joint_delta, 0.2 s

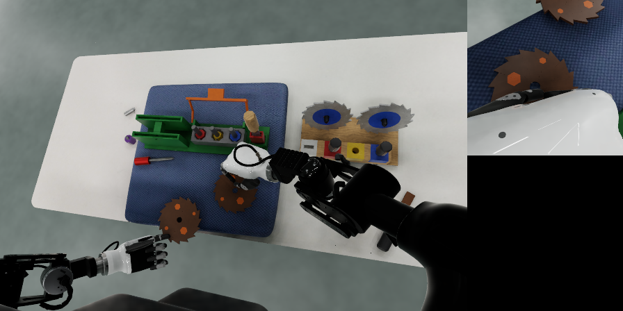R joints 64 -16 -11 74 -89 -5 15, 316 19 71, -48 44 -76, 58 81 11, 0, tips -36 136 215, -32 152 203, -40 120 159, -60 125 150, -80 130 142. L joints -20 64 13 -112 -16 -4 -15, 165 163 65, 64 -77 2, 2 -1 -100, 3, tips 36 135 218, 33 155 206, 41 123 159, 61 128 151, 82 135 145. Camera 228 -136 745, 22 23 -95, 14 -97 -20

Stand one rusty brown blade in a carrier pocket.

Rt500500500i500501500 L492527499470499508507497
